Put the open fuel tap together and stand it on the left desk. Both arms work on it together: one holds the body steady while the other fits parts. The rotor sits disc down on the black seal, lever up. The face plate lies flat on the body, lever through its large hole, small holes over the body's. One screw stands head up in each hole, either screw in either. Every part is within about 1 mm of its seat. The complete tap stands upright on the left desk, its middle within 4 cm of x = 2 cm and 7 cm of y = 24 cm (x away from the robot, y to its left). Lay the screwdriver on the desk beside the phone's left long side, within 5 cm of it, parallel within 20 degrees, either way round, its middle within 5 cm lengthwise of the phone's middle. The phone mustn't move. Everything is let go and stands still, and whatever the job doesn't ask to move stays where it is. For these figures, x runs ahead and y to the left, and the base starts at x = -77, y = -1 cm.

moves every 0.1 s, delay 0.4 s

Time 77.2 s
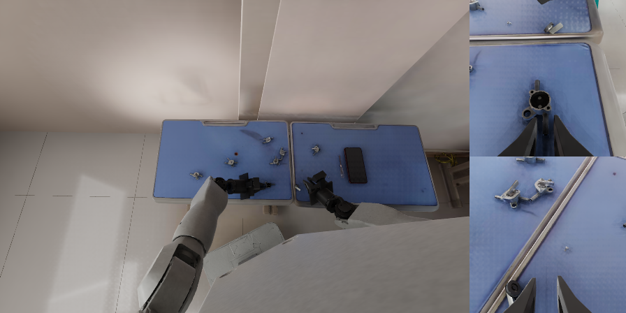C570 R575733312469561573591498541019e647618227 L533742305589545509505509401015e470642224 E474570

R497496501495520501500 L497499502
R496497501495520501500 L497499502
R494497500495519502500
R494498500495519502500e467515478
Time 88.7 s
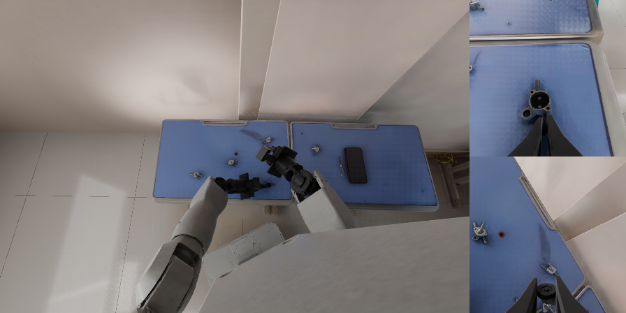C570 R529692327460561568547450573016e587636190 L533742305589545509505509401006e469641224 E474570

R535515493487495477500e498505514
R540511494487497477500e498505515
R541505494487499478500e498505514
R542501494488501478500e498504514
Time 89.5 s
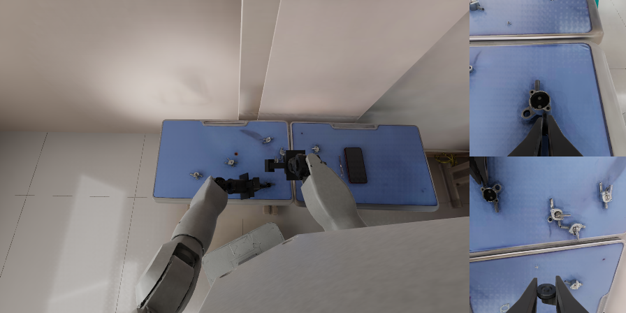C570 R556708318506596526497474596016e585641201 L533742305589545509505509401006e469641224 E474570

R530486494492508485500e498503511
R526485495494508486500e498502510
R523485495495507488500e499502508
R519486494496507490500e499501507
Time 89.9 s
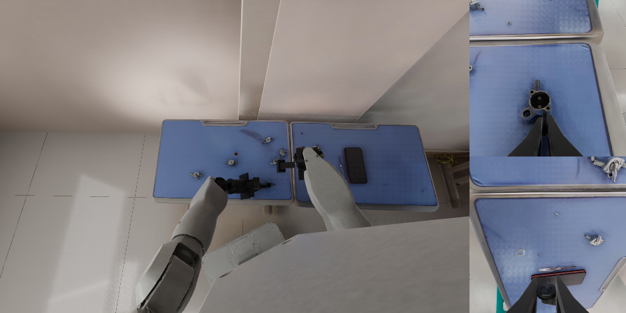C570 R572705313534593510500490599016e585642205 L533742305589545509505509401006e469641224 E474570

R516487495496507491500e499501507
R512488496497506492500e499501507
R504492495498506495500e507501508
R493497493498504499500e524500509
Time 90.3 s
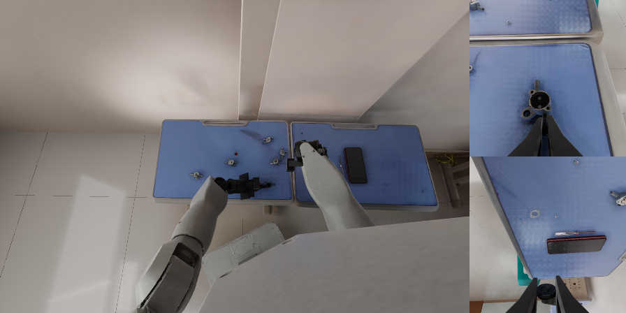C570 R582700310551586497509497600016e582643208 L533742305589545509505509401006e469641225 E474570

R496498496e541501512
R500498499e552501513
R502498501e558502514
R501498501e558502514
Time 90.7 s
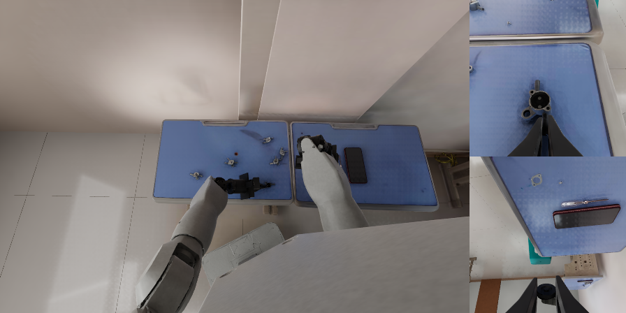C570 R586696309559581491517499599016e573643208 L533742305589545509505509401006e469641225 E474570

Re558502514
Re558502514
Re559501513
Re559501513
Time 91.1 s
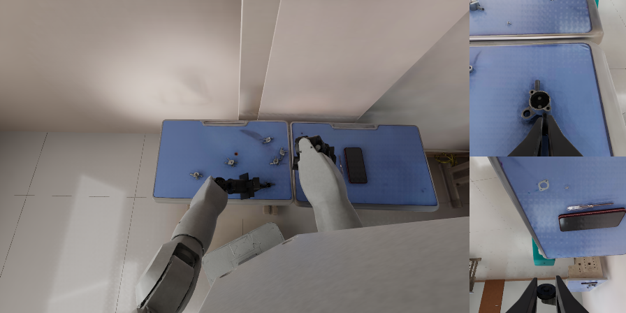C570 R586696308558581490518499598016e569643207 L533742305589545509505509401006e469641224 E474570

R500511499500500505500
R500523500502500512500
R501532499502500514500e520499497
R501535498502500513500e525499498
R505533498501499510500
R506532499501500504500
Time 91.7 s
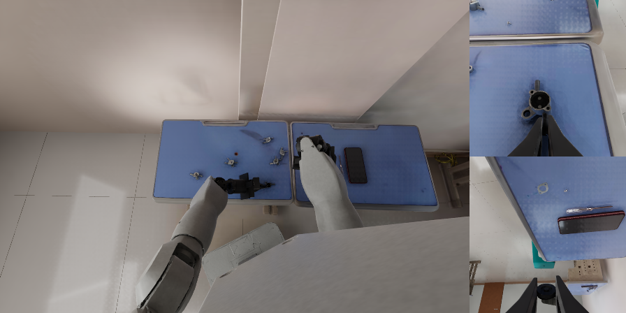C570 R586699310552585492518499598016e571643207 L533742305589545509505509401006e469641225 E474570

R501535499e514501507
R496538497499500499500e517502511
R498524500
R507521504499500493500
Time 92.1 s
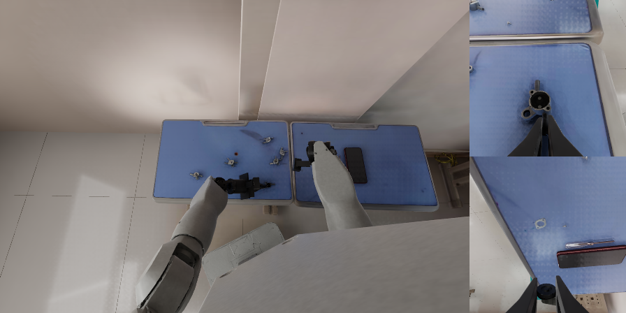C570 R589713310540591494517499598016e577643207 L533742305589545509505509401006e469641225 E474570

R503526503499500489500
R496523503499500491500e503503519
R496519501499500494500e505503517
R500516502499500494500
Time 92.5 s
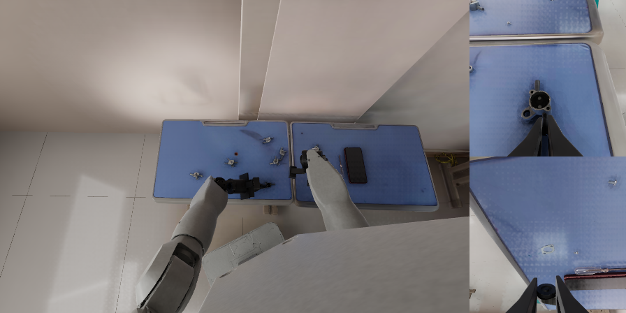C570 R587725307541591491518501598016e580644210 L533742305589545509505509401006e469641225 E474570

R505511502499501494500
R502510501499500495500
R500509502500500496500
R498506502
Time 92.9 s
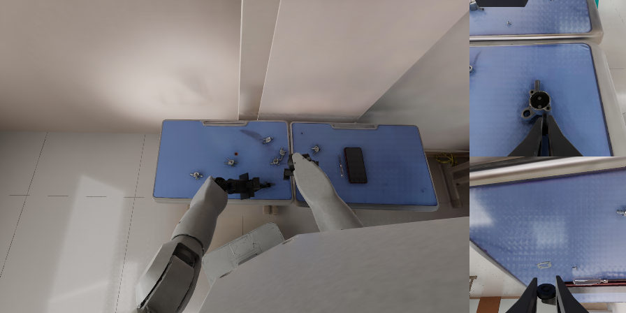C570 R585734308553585490517501598016e579645216 L533742305589545509505509401006e469641225 E474570

R498504503500500498500
R500506501
R499506499
R499503501
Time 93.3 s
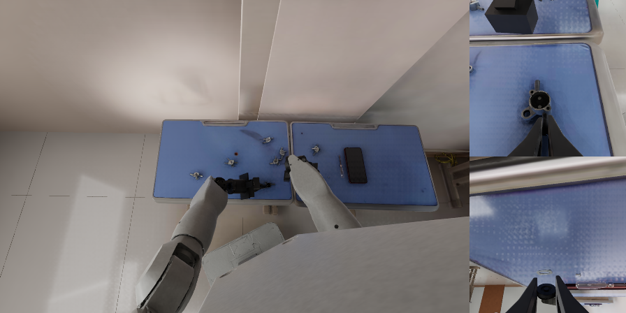C570 R587738308557581489518501598016e578646219 L533742305589545509505509401006e469641225 E474570

R499503501501500499500
R499503501
R498503500
R499502500
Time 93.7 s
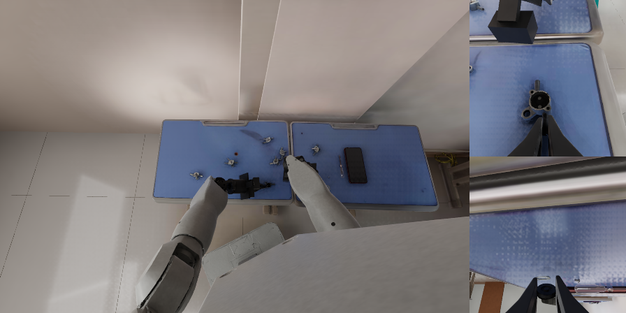C570 R587740308559580488518501598016e577646221 L533742305589545509505509401006e469641225 E474570

R499502500
R500502501
R499502500500500500535
R499500501500500500535
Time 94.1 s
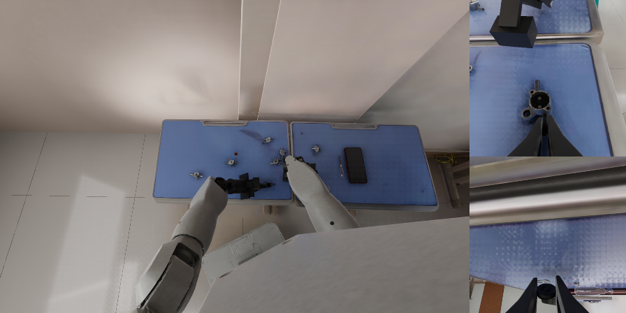C570 R587741309559580489518501598016e577646222 L533742305589545509505509401006e469641225 E474570

R499500501500500500524
R499500501501500500506
hold
hold
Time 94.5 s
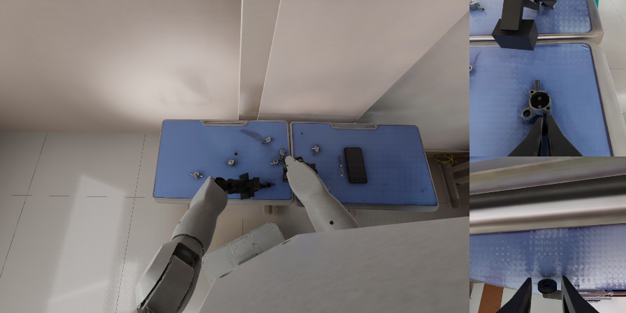C570 R587742308559580488518501598045e577646222 L533742305589545509505509401006e469641225 E474570

hold
hold
hold
hold
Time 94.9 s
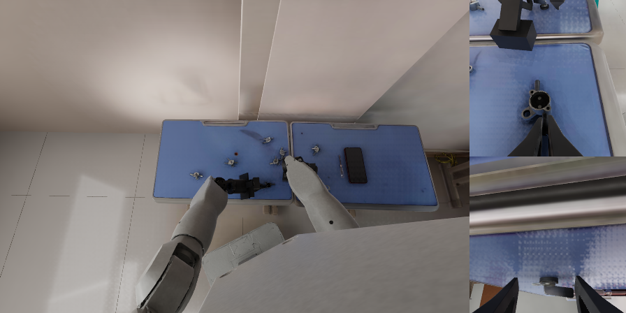C570 R587742309560580489518500598050e577646222 L533742305589545509505509401006e469641225 E474570

hold
R501490500500498502500
R501482501500496504500
R501484501501491509500
R504491500501488512500
R507495499501487512471
R507496499500487512471
R506496501499487513483e532493490
R507495503499486513500e533492493
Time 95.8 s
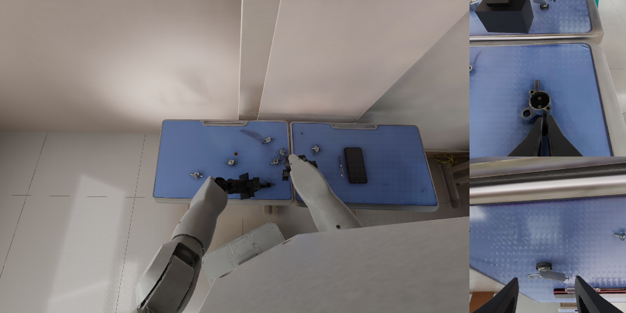C570 R584737311550587497507500600050e582645217 L533742305589545509505509401006e469641225 E474570

R510494505499486511500
R507495503498487512500
R505496502497487512500
R505495503496486512500
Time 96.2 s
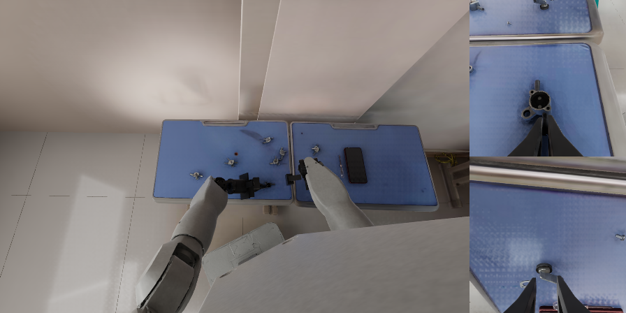C570 R585736311531595504488500599019e591643212 L533742305589545509505509401006e469641225 E474570

R506495504496486512500
R508495506496487511500
R507495505495487511500
R505496504494486511500
